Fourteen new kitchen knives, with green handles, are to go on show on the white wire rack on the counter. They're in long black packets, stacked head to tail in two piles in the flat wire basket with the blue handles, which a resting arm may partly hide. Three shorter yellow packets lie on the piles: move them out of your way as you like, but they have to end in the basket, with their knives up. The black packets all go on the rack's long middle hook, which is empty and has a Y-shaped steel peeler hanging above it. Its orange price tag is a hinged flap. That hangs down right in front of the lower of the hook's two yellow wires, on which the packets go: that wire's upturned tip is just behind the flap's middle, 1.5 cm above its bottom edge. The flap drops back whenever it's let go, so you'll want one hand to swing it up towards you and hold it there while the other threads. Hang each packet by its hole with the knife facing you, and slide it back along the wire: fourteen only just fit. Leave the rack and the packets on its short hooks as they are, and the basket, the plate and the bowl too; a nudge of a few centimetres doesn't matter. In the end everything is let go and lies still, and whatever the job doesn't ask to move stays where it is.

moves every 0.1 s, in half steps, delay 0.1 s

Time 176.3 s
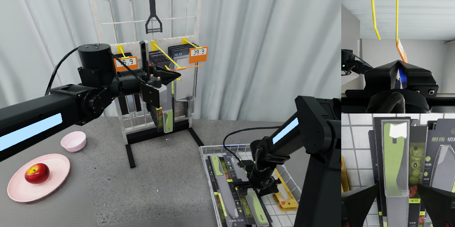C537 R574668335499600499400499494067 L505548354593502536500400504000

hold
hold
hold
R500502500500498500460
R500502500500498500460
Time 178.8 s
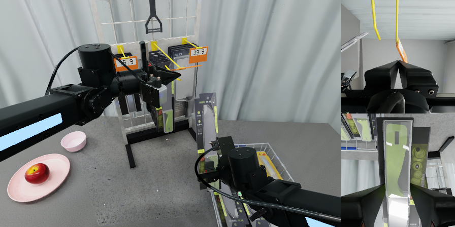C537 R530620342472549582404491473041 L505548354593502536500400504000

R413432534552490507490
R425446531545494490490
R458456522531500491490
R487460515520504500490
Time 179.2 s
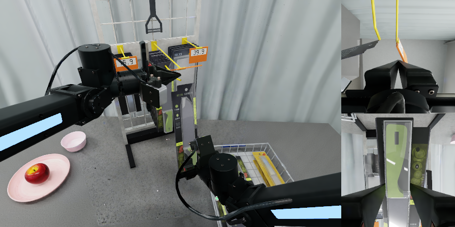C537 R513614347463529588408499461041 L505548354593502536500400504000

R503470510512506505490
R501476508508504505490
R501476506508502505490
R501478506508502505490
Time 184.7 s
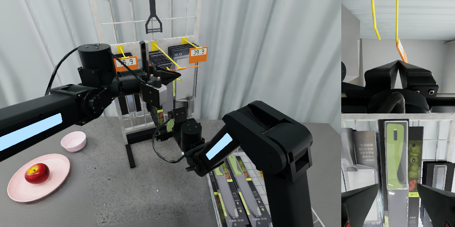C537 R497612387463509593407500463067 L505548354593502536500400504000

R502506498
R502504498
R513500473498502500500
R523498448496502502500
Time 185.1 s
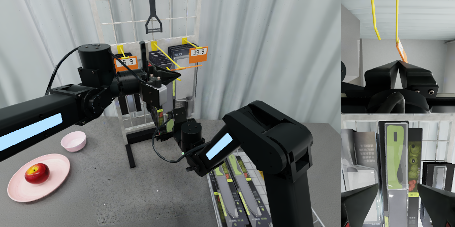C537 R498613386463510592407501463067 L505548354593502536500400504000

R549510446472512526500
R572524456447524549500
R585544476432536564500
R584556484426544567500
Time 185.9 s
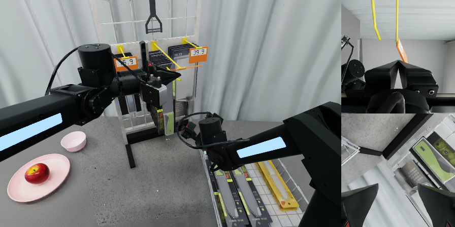C537 R523623375483551584424439521067 L505548354593502536500400504000

R570544486444572561500
R568542486447574557500
R568542484449580554500
R570546482449582550500
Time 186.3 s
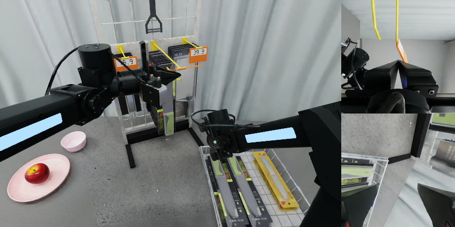C537 R536630373495573569470433568067 L505548354593502536500400504000

R568544482452586546500
R568542482454590544500
R566542480456592538500
R564540480457594534500
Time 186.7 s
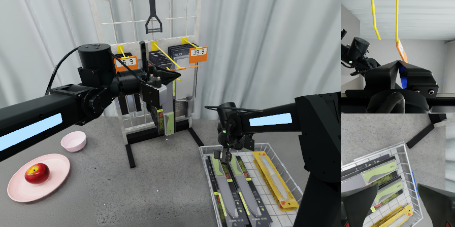C537 R549637371503589546530456584067 L505548354593502536500400504000

R564540480457596528500
R564540478457598526500
R562544476458598522500
R561548473456600518500
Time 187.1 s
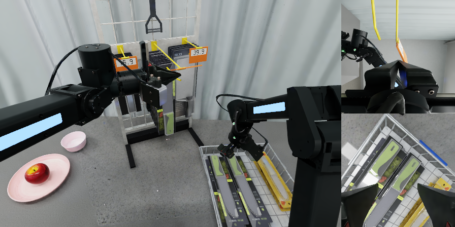C537 R561644370506598520580483558067 L505548354593502536500400504000

R553578475461590512500
R545604474463578509500
R522608478476546504500
R507594485488520501500
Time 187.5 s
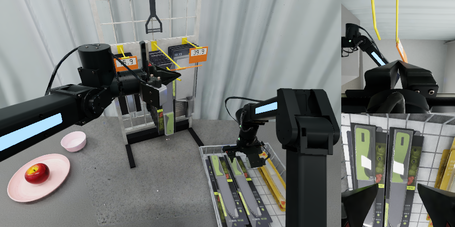C537 R571659367503600496599497512067 L505548354593502536500400504000

R499554494498506500500
R497524494
R497506494
R497504490
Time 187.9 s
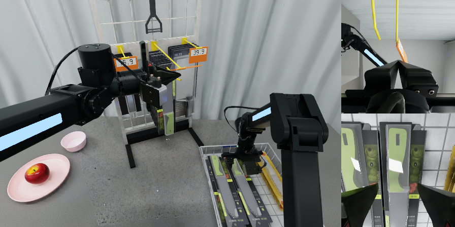C537 R571668367503600496600497507067 L505548354593502536500400504000

R497504488
R497504490
R497504490
R499504492
R501502494
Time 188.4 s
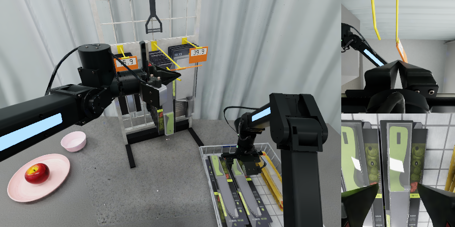C537 R571668366503600494600498507067 L505548354593502536500400504000

hold
hold
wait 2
R500506500
R500512500
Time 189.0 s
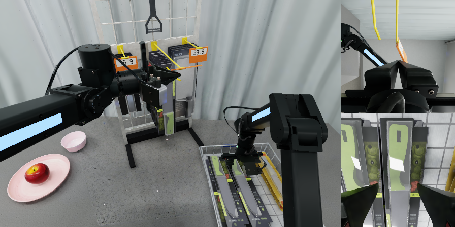C537 R571668366503600494600498507067 L505548354593502536500400504000

R500510502
R500510504
R500512504
R500510504
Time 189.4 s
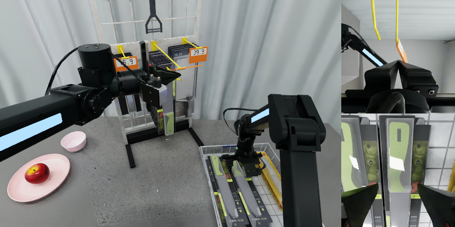C537 R571670365503600493600498507067 L505548354593502536500400504000

R500510504
R499512506
R499510506
R500504504
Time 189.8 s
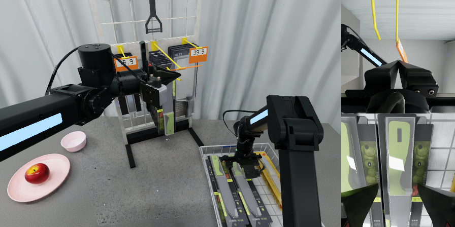C537 R571672365503600493600498507067 L505548354593502536500400504000

R499500506
R499498506
R500498504
R500500504
R500498504
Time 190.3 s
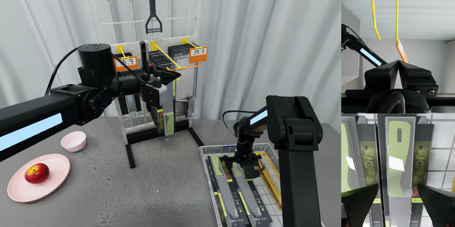C537 R571673366503600493600498507067 L505548354593502536500400504000

hold
hold
hold
R500500502500500500460
R500500502500500500460
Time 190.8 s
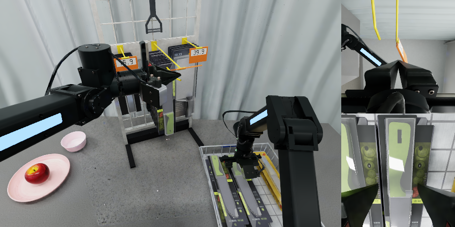C537 R570673366503600493600498507061 L505548354593502536500400504000

R500500502500500500460
R498500502500500502460
R498500500500500502460
R500500500500500502460
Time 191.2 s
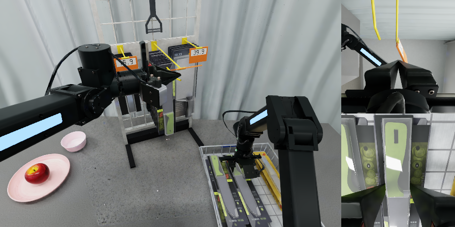C537 R570673366503600493600498507041 L505548354593502536500400504000

hold
hold
R500472500
R500444500
R496396498504488498490
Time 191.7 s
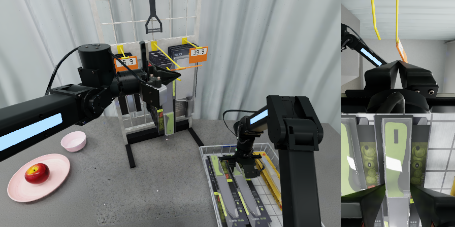C537 R570671366502600493600499506041 L505548354593502536500400504000

R490366497510474497490
R477382486519446494490
R466416473525424490490
R464446475530412485490
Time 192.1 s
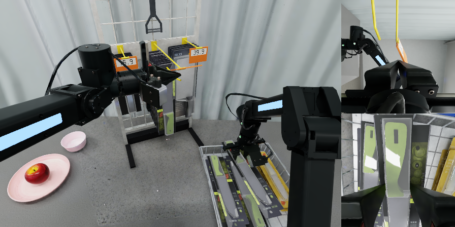C537 R567649365503600503596497527041 L505548354593502536500400504000

R465454487536408483490
R467458491538410477490
R467460491538410475490
R467460493539412471490
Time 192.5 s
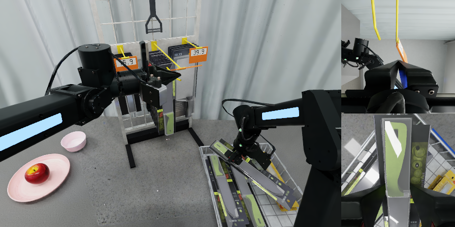C537 R559642359503597523567481572041 L505548354593502536500400504000

R466458495541414470490
R464456495543416464490
R464454495546416462490
R464452495548418458490
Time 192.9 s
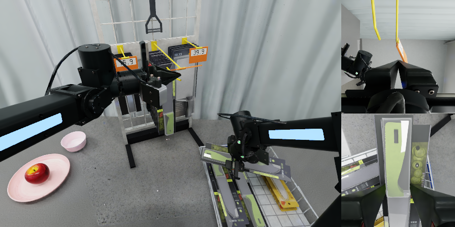C537 R552636355498589545516456588041 L505548354593502536500400504000

R464450497548422456490
R462448497550424454490
R462446497555428453490
R462446497557430449490
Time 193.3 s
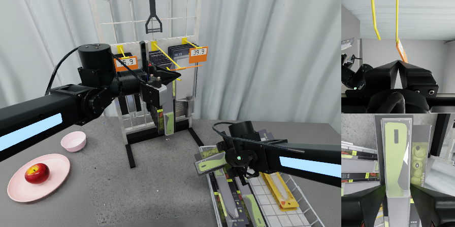C537 R544630351490577563462438569041 L505548354593502536500400504000

R460442496559434447490
R460438494563438448490
R458436494565440446490
R454436494569444444490
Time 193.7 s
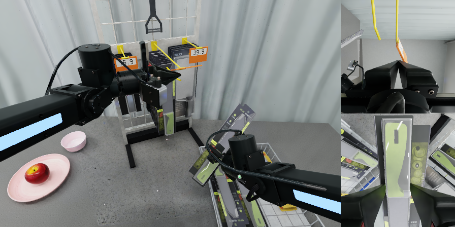C537 R535623347479560577422442524041 L505548354593502536500400504000

R450434493571448444490
R440432499574456442490
R429430504576462443490
R426440515564474456490
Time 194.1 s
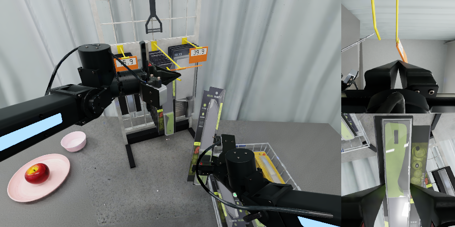C537 R524617344467540586406474476041 L505548354593502536500400504000

R430450524551486469490
R460456522533498487490
R486456517522502500490
R501464510516504505490
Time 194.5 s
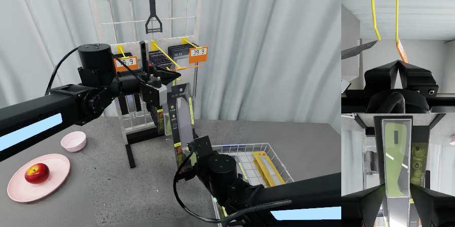C537 R513614346463528589408501461041 L505548354593502536500400504000

R501470506512502505490
R501472506511504507490
R501474506509504507490
R502480504508502505490
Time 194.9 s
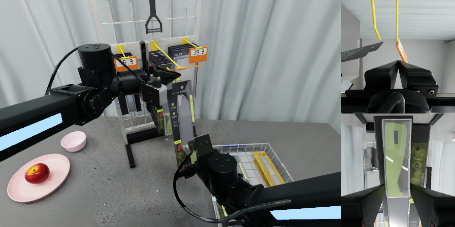C537 R513612347464525590407501463041 L505548354593502536500400504000

R500490502
R500492502
hold
hold
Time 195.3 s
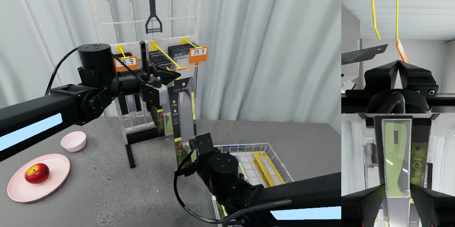C537 R513610347464522591407501463041 L505548354593502536500400504000

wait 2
R497498508
R495496514
R490494519
R488496521
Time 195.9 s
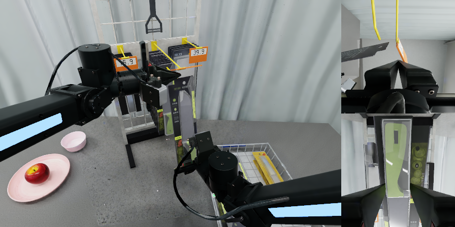C537 R513609349465522591407501464041 L505548354593502536500400504000

R488502521
R488504519
R488504519
R488502519
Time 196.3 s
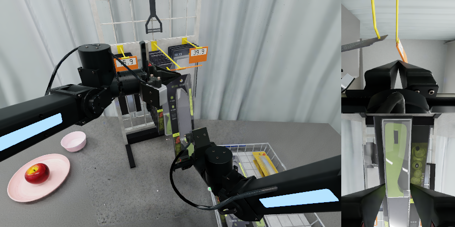C537 R512610353465522591407501464041 L505548354593502536500400504000

R488504521
R488504521
R488502521
R488500521
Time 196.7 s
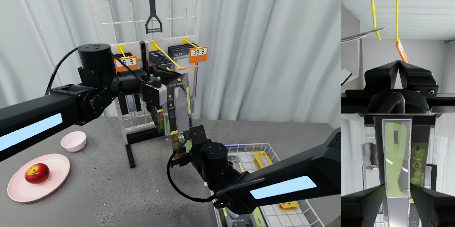C537 R510611357465522591407501464041 L505548354593502536500400504000

R491498511
R496500504
hold
hold
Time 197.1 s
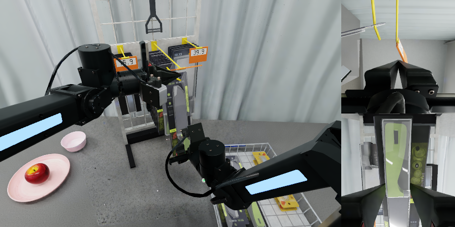C537 R509611359465522591407501464041 L505548354593502536500400504000

hold
hold
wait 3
R490500523504500502490
R482500547508500503490
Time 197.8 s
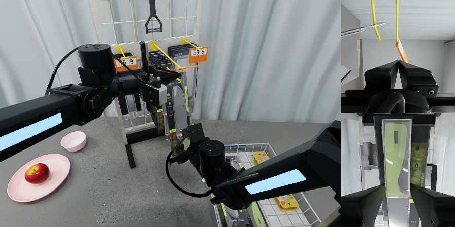C537 R509611359464522591407501463041 L505548354593502536500400504000

R468500585514500505490
R457500615521500508490
R461502601519498508490
R469502575516498505490
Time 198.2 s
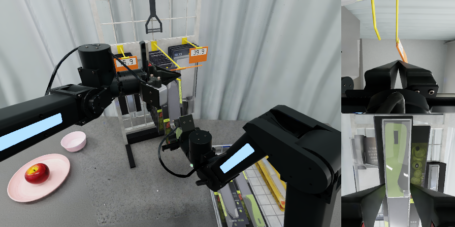C537 R503612376464513592407501464041 L505548354593502536500400504000

R482498539508498503490
R495502514
hold
R498504500
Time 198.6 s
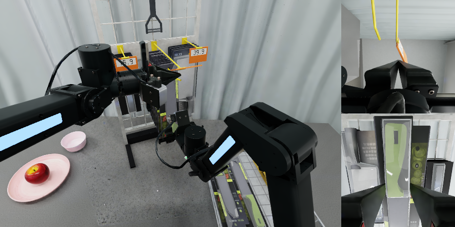C537 R500612384463507593407501463041 L505548354593502536500400504000

hold
R498504498
R500504498
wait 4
R500502498500500500527
R500502498500500500527
R500502500500500500523
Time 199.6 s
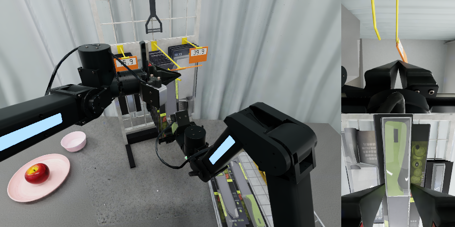C537 R500612384463506593407501463053 L505548354593502536500400504000

R500508500498500500506
R500508500
R500504500
hold
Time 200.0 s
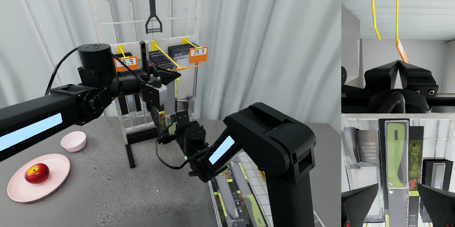C537 R500612384463506593407501463067 L505548354593502536500400504000

R511502473498500498500
R523498448499500494500
R539504449500500458500
R550512462499498422500
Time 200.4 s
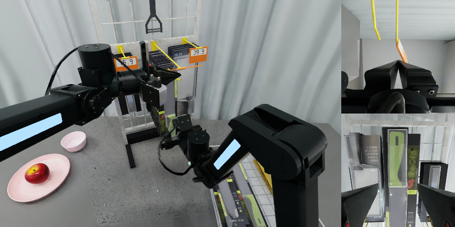C537 R502613377462510592408505462067 L505548354593502536500400504000

R556534479493492399500
R557546487488486390500
R555550491486478392500
R549544492484470394500
